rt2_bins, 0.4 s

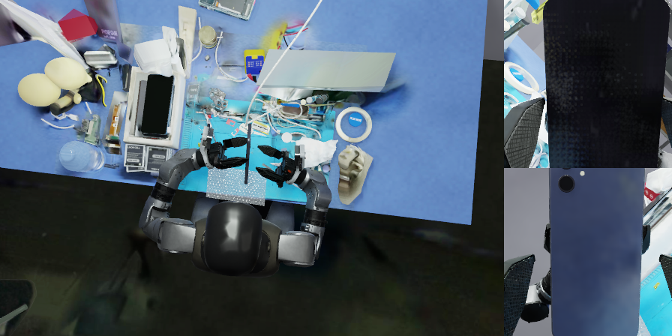R 209 -38 138, 30 91 30, 70 1 -71, 82. L 229 6 154, 25 -94 23, -69 -1 72, 74. Camera 134 -21 1409, 4 0 -100, 9 -100 0

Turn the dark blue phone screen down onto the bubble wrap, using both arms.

0 129 142 128 127 127 131 0 128 128 128 128 128 128 151
